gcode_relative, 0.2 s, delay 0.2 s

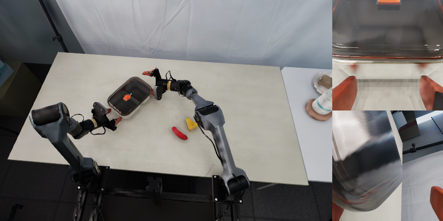R 509 119 71, 27 93 -26, 39 14 91, 99. L 314 267 29, 67 -48 -57, -57 -82 1, 73. Camera -141 -34 957, 48 3 -88, 8 -100 1

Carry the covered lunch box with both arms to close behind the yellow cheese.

T1 G91 G1 X0.2 Y0.4 Z8.8 A0.4 B0.0 C-0.1 S99.4
T2 G91 G1 X0.1 Y-0.7 Z14.4 A-0.3 B-0.2 C-0.4 S71.8
